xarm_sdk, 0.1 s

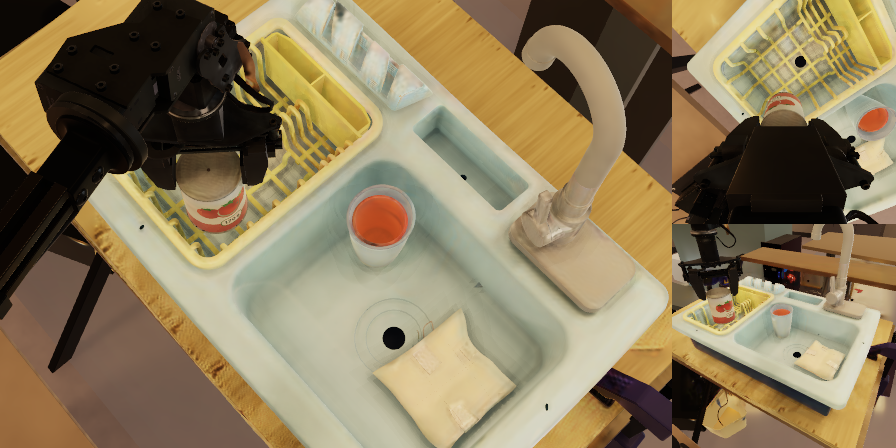R 253 90 153, -3 0 -100, 77 -64 -3, 45. Camera 123 -168 733, 26 27 -93, 72 -70 0
arm.set_servo_cartesian([253.1, 89.7, 153.4, -178.5, 1.0, 50.0])
arm.set_gripper_position(738)

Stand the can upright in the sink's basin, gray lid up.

arm.set_servo_cartesian([258.4, 59.8, 185.1, -178.8, 0.1, 51.1])
arm.set_gripper_position(0)
